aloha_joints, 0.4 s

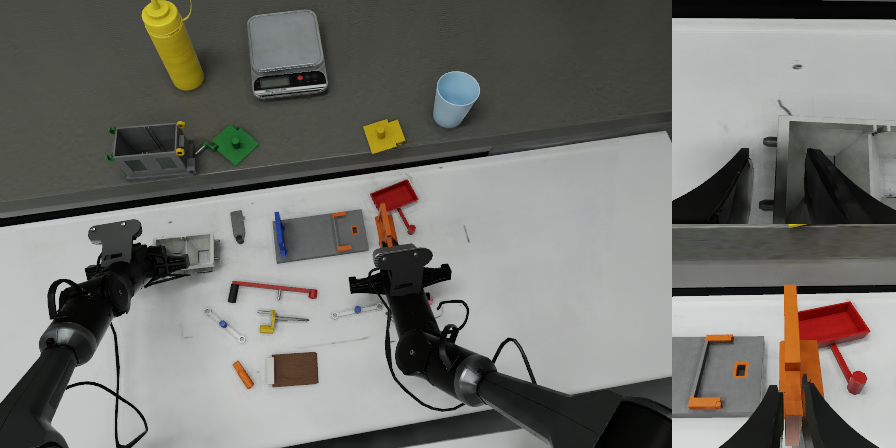R joints 40 103 -43 66 -38 -38, 391 -125 90, 86 0 -51, 0 -100 0, 8. L joints -2 109 -62 -12 13 11, 454 290 54, 57 -1 -82, -2 -100 0, 26. Camera 161 1 794, 38 -5 -92, -14 -99 0
[-0.030, 1.895, -1.085, -0.203, 0.227, 0.197, 0.26, 0.702, 1.790, -0.758, 1.154, -0.671, -0.660, 0.08]

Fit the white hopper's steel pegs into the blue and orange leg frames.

[-0.030, 1.891, -1.085, -0.204, 0.225, 0.198, 0.26, 0.702, 1.790, -0.758, 1.154, -0.671, -0.660, 0.00]
